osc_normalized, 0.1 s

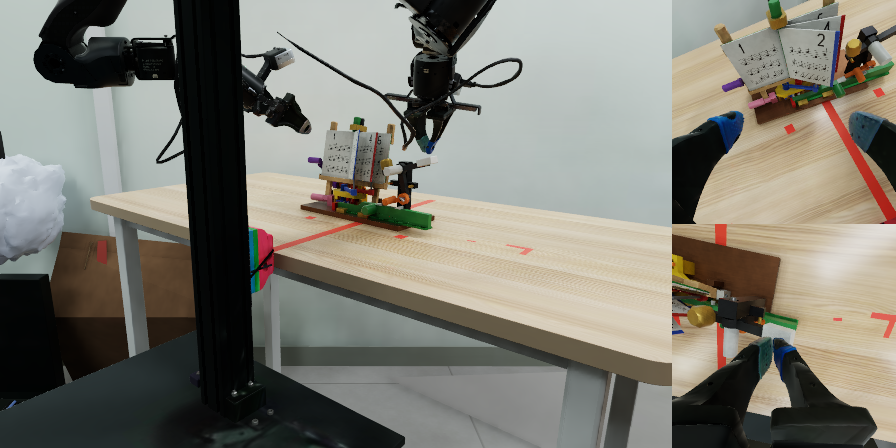R 346 -145 152, 27 16 -95, 13 -98 -13, 0. L 250 82 191, 81 -23 -54, -36 -92 -15, 94. Camera -400 -547 230, 75 61 -25, 63 -77 0

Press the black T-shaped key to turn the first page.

[0.003, -0.006, -0.012, 0.000, 0.000, 0.000, 1.00, 0.000, 0.000, 0.000, 0.000, 0.000, 0.000, -0.99]
